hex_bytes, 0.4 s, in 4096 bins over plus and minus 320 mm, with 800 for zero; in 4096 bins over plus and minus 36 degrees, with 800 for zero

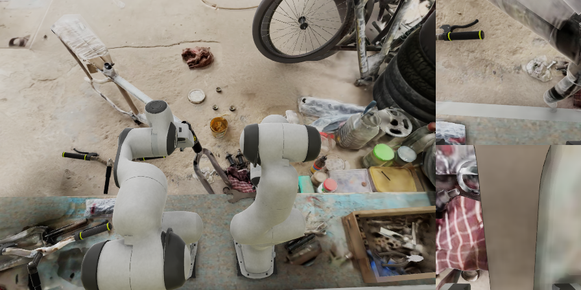R 206 1231 402, -37 93 -2, 7 0 -100, 51. L -180 937 494, 2 100 -2, 100 -2 7, 78. Camera 1390, 1 88 48, 100 -2 0

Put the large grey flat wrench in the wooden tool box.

80681681A8057F8806FFF800800800800800800000
